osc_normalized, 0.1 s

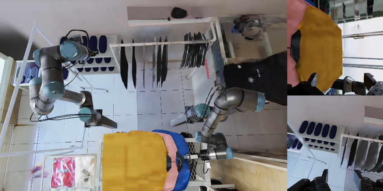R -288 -315 662, -44 -7 -89, -18 98 1, 53. L 350 292 249, 9 -91 -41, -1 -41 91, 88. Camera 200 -12 1492, -26 1 -96, 4 100 0

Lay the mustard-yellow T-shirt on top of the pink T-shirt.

[0.000, 0.000, 0.000, 0.000, 0.000, 0.000, -0.20, 0.000, 0.000, 0.000, 0.000, 0.000, 0.000, -1.00]
